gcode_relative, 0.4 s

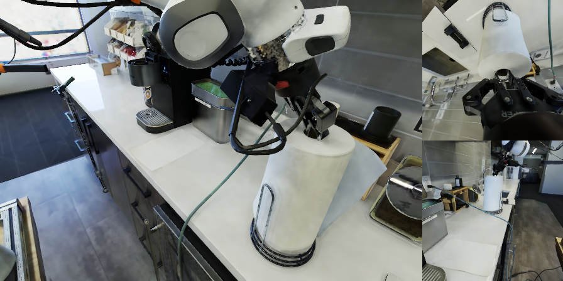R 654 -392 338, 54 -22 -81, 37 93 0, 32. Camera 263 -571 547, 52 66 -54, 80 -60 2

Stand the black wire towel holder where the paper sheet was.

G91 G1 X0.3 Y-0.4 Z0.3 A0.2 B0.0 C0.3 S66.2
